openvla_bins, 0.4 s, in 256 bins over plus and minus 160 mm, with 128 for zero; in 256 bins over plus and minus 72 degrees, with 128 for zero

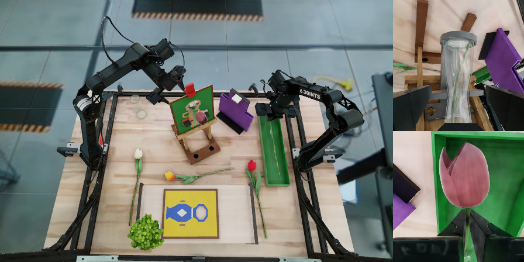R 340 -53 1117, -20 52 83, 98 5 20, 4. L -77 -136 969, 58 60 55, 65 -75 14, 73. Camera 1040, 0 -42 -91

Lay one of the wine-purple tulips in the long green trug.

127 135 142 128 128 128 0 128 129 129 127 127 128 230
